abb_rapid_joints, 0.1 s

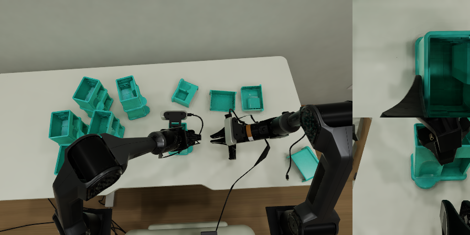R joints 5 126 -44 -92 -59 13, 274 -103 81, 1 86 -51, 100 -1 0, 12. L joints -52 119 -65 37 33 -83, 291 29 66, 34 0 -94, 0 -100 -1, 69. Camera 25 8 852, 40 3 -91, -1 -100 -4
T_ROB_R: MoveAbsJ [4.8,125.5,-43.7,-91.7,-58.9,13.4], vmax, fine, tool0;
T_ROB_R: g_MoveTo 12.2;
T_ROB_L: MoveAbsJ [-51.6,119.4,-65.3,36.7,32.7,-82.5], vmax, fine, tool0;
T_ROB_L: g_MoveTo 68.6;

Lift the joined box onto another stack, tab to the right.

T_ROB_R: MoveAbsJ [4.9,125.1,-43.6,-91.4,-58.1,13.9], vmax, fine, tool0;
T_ROB_R: g_MoveTo 13.8;
T_ROB_L: g_MoveTo 66.4;
